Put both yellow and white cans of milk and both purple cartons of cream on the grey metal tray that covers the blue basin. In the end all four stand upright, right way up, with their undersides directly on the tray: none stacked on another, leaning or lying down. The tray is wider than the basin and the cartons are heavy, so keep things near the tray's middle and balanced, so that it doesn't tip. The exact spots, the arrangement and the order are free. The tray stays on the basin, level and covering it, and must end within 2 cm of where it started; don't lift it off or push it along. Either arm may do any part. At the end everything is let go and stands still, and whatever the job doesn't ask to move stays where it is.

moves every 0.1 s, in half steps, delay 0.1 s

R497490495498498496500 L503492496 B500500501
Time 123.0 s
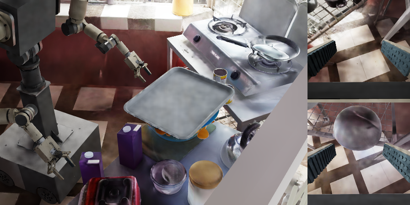C539 R410840542558575469456497410077e302791586 L496859744562574473460500408076e391793797 E500541

R496478491499496494500 L505486493498500496500
R493476490499494494500e468490456 L506482490
R492474488499494494500e463486445 L505484491498500496500
R492476488499494494500 L506482490
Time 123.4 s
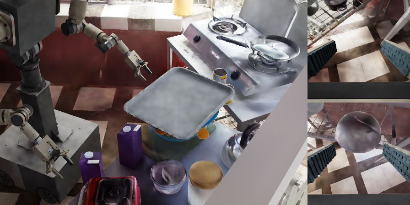C539 R409836540563572471459499409076e298790581 L497856743563573473460500408076e391793796 E500541

R493476490498496492500 L505484491498502496500
R492476488498496492500e466482456 L506482490
R493476490499494494500e466476443 L505484491498500496500
R491476486497494495500 L506484490
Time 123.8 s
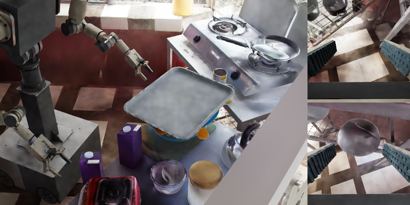C539 R408830538568568473463500407076e291786572 L499851741565570471459501409076e391793796 E500541

R492476488499496494500 L505484491499500498500
R493476490499494494500e472478465 L506482490498502496500
R495476489498494492500e469474459 L506482490498502496500
R492478488497496495500 L505484491498500496500
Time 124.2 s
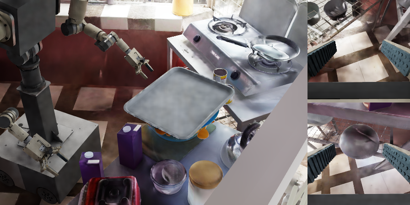C539 R407825536573564476467502406076e286783566 L500848739566569470459500409076e391793795 E500541

R490476489499494494500 L505484491
R493474490498494492500 L505484491496500497500
R492476488497496495500 L506482490
R493478490499496494500e476470467 L505484491498500496500
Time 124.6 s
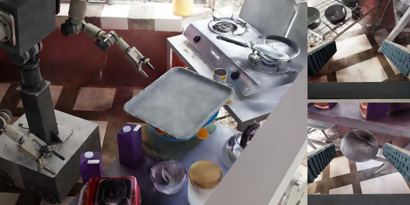C539 R405819533577560478471502404076e280778561 L501844737568567469459500409076e391793794 E500541

R495476489498494492500e475468466 L506482490
R492476488497494495500 L505484491498502496500
R492476488499496494500 L506482490
R493476490499494494500 L505484491498500496500
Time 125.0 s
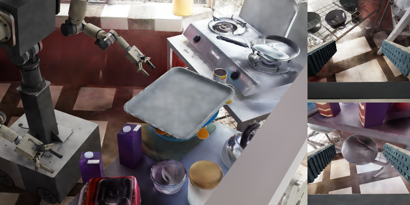C539 R404814532581556480475503403076e276773556 L502841735569565468458500409076e391793794 E500541

R493476490499494494500 L506482490
R492476488498496492500 L505484491498500496500
R493476490499496494500e479470479 L506484490
R493476490499494494500e481464474 L505486491498500496500
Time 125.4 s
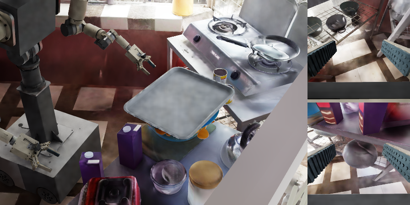C539 R403809529584551484479504402076e271769553 L503837734571562467458500409076e391793793 E500542

R492476488497494493500 L506482490
R492478488499496494500 L505484491498502496500
R493476490499494494500 L506482488
R493476490497494495500 L505484491499500498500
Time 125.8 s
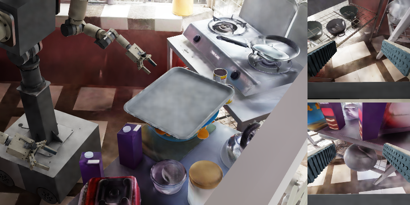C539 R402803527588546487483504402076e268763549 L505833732573560466458500409076e391793792 E500542

R492476488499496494500 L506482490498500496500
R492476488498496492500 L506482490498500496500
R493478490499494494500 L506484490496500497500
R493478490499494494500e490468483 L506484490498502496500
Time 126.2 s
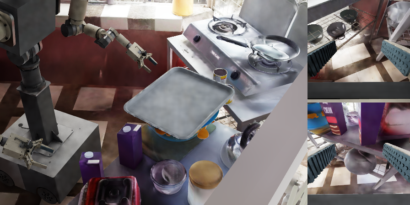C539 R400797525591541491488505401076e265757546 L506829730574557465458500409076e392793790 E500542

R494476487497496493500 L505482491498502496500
R493478490499496494500 L505482491
R493476490499494494500 L506484490498500496500
R492476488499494494500 L506482490
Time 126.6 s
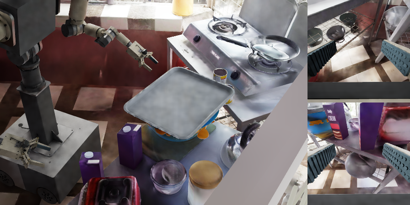C539 R399792523593535494492504400076e263751543 L507825728575555464457500410076e393793790 E500542

R492476488499494494500 L505484491498500496500e509500505
R493476490499496494500 L506482490e507500506
R493478490499496494500 L505486491498502496500
R493478490499494494500 L506484490
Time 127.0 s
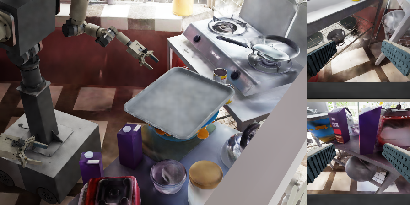C539 R398787521595531497496504400076e262746541 L508822726576553463457500410076e394793790 E500542

R495476489499494494500 L505484491498500496500
R495476489498496492500 L506482490
R493476490498496492500 L505484491499500498500
R493476490499494494500 L506482490498502496500
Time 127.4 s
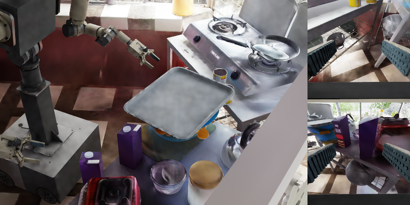C539 R396781519597524501501503400076e261741539 L510818724578551463456500410076e395793789 E500542

R493476490499494494500 L506484490498502496500
R492476488499496494500 L505482491498500496500
R493478490499496494500 L505482491
R496476491499494494500 L506484490498500496500
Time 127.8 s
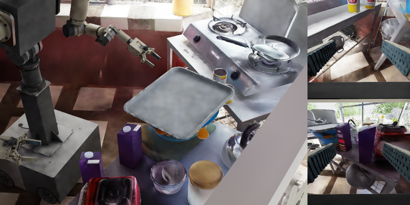C539 R395775516598519505505502400076e261737538 L511815723579548462456500410076e396793788 E500542

R495476489499494494500 L506484490
R492476488497496495500 L505484491498500496500e509500505
R493476490499496494500 L506482490497502495500e510500506
R495476489498494492500 L505484491
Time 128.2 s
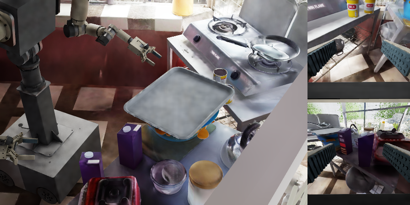C539 R394770514599514509509501400076e262735537 L512811721580545460455500410076e397793787 E500542

R495476489498494492500 L505484491498500496500
R493476490499496494500 L506482490
R493476490499496494500 L505484491497500499500
R497488495 L504490494
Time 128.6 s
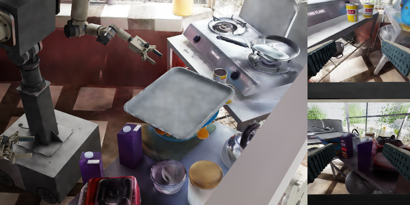C539 R392764512599509513513499401076e263735536 L513807719581543460455500410076e398793786 E500542

hold
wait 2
B504502499
B508505497
B512508496
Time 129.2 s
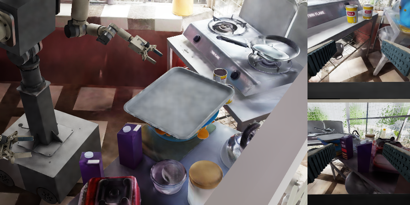C539 R392764512599509513513499401076e263735536 L513807719581543460455500411076e399793786 E500542

B515510496
B516511495
B517511495
B517511495
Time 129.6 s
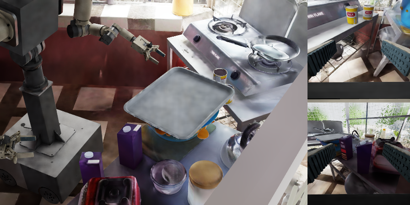C539 R395764512599509512512499401076e266735537 L518807717580543459455500411076e404793786 E500542

B517511495
B517511495
B516511495
B516511495
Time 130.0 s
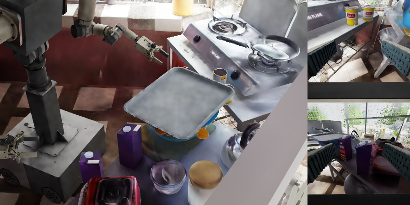C539 R398764512599509511511499401076e270735538 L523807716580543458454500411076e409793786 E500542

B516511495
B516511495
B516511495
B516511494
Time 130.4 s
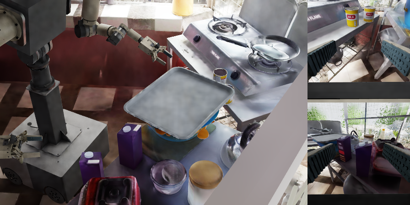C539 R401764512599509510510499401076e273735539 L528807715580543457453500412076e415793785 E500542

B517511495
B517511495
B517511495
B516511495
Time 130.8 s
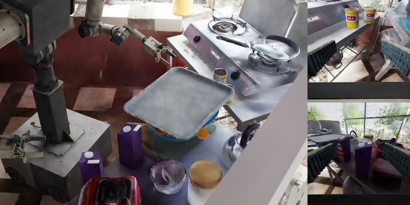C539 R404764512599509509509499400076e276735540 L532807714579543457452500412076e420793785 E500542

B516511494
B516511494
B516511495
B516511495
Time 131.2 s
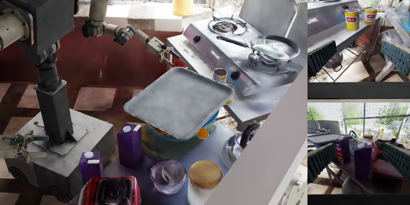C539 R407764512599509508508499400076e279735542 L538807712579543456451500413076e426793785 E500542

B516511495
B517511495
B517511495
B517511494
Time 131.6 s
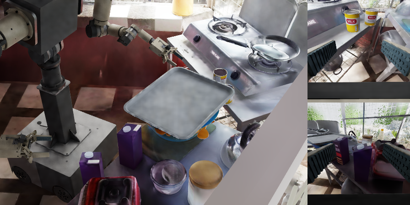C539 R410764512599509507508499400076e282735543 L542807711578543455450500413076e431793785 E500542

B516511494
B516511495
B516511495
B516511495
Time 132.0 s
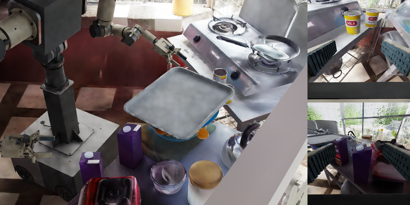C539 R413764511599509506506499400076e286735544 L547807709578543454449500414076e437793784 E500542

B517511495
B517511495
B516511494
B516511494
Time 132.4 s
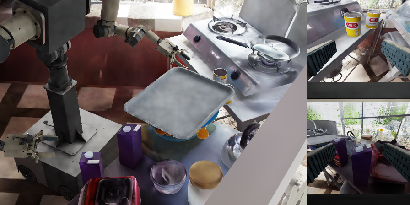C539 R415764511599509505506499400076e288735545 L552807708578543453449500414076e442793784 E500542

B516511495
B516511495
B517511495
B517511495
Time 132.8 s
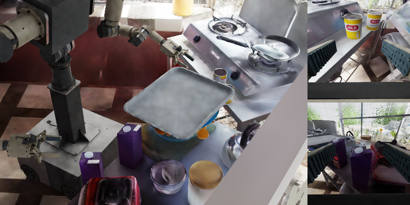C539 R418764511600509504505499400076e292735546 L557807706577543453448500415076e448793783 E500542

B516511495
B516511494
B516511495
B516511495
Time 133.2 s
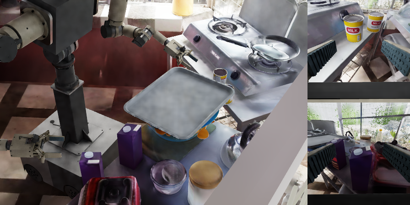C539 R421764511600509503504499400076e295735547 L561807705577543452447500415076e453793783 E500542

B517511495
B516511494
B516511494
B516511495
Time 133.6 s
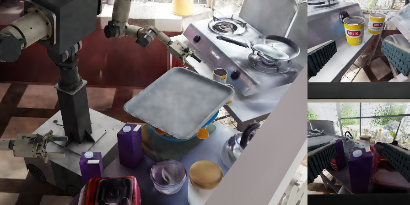C539 R424764510600509502503499400076e298735548 L566807703576543451446500416076e459793782 E500542

B516511495
B517511495
B517511495
B517511495
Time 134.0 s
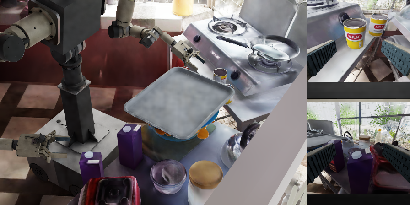C539 R427764510600509501501499400076e302735549 L572807701576543450445500416076e465793781 E500542

B516511495
B516511495
B516511494
B516511494
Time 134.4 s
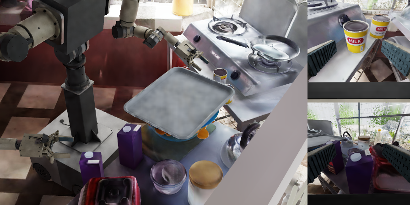C539 R430764510600509500500499400076e305735550 L576807699575543450444500417076e471793781 E500542

B512508496
B508506498
B504503499
hold
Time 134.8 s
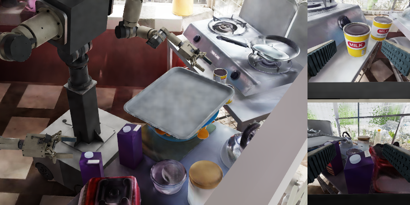C539 R432764509600509500500499400076e307735550 L579807698575543449444500417076e474793780 E500542

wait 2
R512502500 L507504496
R523504502 L514506493
R527504501500498500500 L518504491
R527504501 L518504491
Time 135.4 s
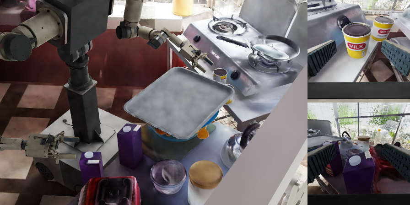C539 R436765510600509500500499400076e309737549 L582808697575543449444500417076e476793779 E500542

R520502501 L513504494
R520504501 L513504494501500497500
R525506502500498500500 L516506492
R527504501 L516506492
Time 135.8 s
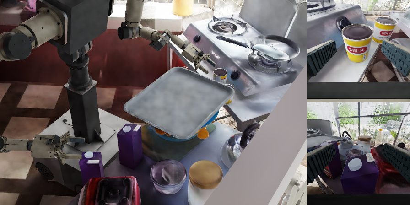C539 R441766510600509501501499400076e313740548 L585809695575542449444501417076e479793777 E500542

R527504501 L518504491
R520502501500498500500 L513504494
R517510501 L513504491
R518520498 L520506487
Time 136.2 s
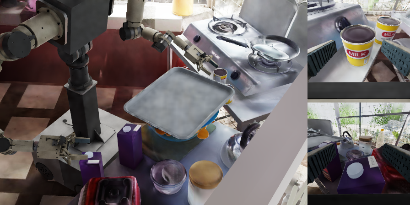C539 R446767510600509502502499400076e317743547 L588810693575542449444501417076e482792775 E500541

R517522501 L522506486
R517520501 L522508486
R512514500 L515506490
R507516500 L510504493
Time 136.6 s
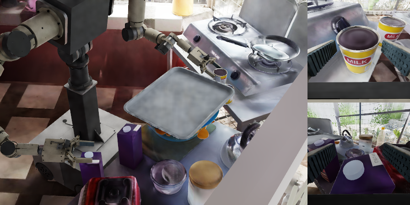C539 R449771510600509502502499400076e320747547 L593811690575542449444501417076e485791773 E500541

R504524499 L510508493
R503528501 L510510493
R503530501 L510510493
R504528499 L510510493
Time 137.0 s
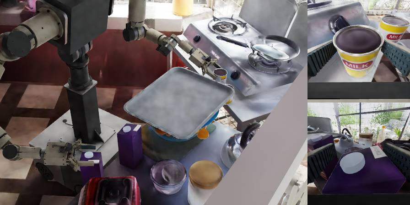C539 R450777510600509502502499400076e323750547 L595813689575542449444501417076e486790771 E500541

R504528499 L510508493
R506528501 L508510495
R506528501 L508510495
R503526501 L508510495
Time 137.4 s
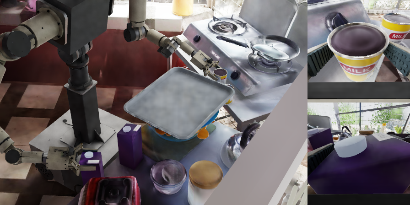C539 R451783510600509502502499400076e325753548 L597815688575542449444501417076e487790769 E500541

R503524501 L508508495
R502516499 L505504497
R502506499500500500460 L502502499500500500460
R500500500500500500460 L502500499500500500460
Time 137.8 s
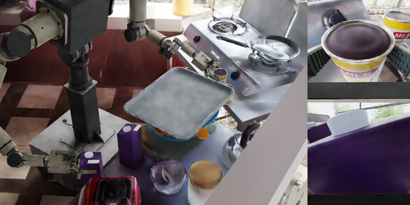C539 R451786510600509502502499400070e327755549 L598816687575542449444501417074e488789768 E500541

R500500500500500500460 L500500500500500500460
R500500500500500500460 L500500500500500500460
R500500500500500500460 L500500500500500500460
R500500500498500501460
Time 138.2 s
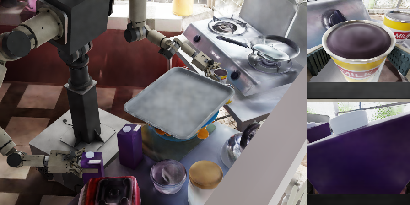C539 R451786510600509502502499400066e327755549 L598816687575542449444501417074e488789768 E500541

hold
hold
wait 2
R500488500 L500488500
R500476500 L500476500
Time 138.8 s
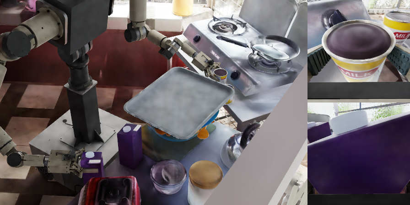C539 R451785510599510502502498400066e326754548 L598815687575542449444500417074e488789768 E500541

R500470500 L500472500
R500470500 L500472500
R500468500 L501470497
R500468500 L501468497
